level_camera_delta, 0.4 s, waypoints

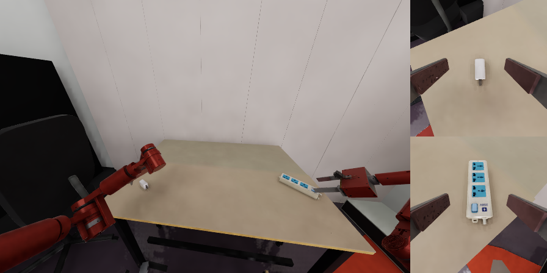R 588 476 436, -47 71 52, 74 0 67, 94. L -359 469 485, -47 81 35, 59 -1 80, 94. Base. Camera 554, 0 42 91, 100 0 0

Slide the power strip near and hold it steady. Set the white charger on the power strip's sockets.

R503500500501499501500 L501502500500498500499 B500500500
